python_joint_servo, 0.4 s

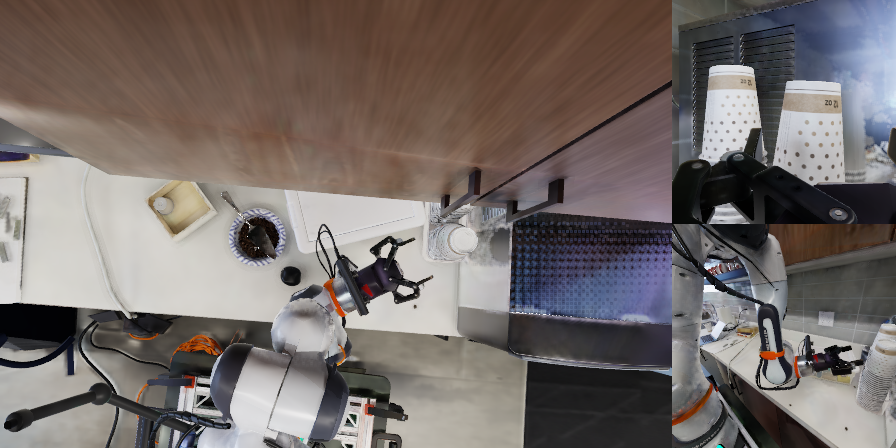R joints -12 20 -1 -155 -136 75 -5, 452 -292 264, 52 -79 33, -83 -55 1, 88. Camera 350 -92 1560, 11 1 -99, 13 -99 1
arm.servo_j([-0.203, 0.350, -0.009, -2.713, -2.369, 1.303, -0.082])
arm.gripper.move(0.088)

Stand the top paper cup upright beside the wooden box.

arm.servo_j([-0.206, 0.358, -0.017, -2.705, -2.394, 1.282, -0.070])
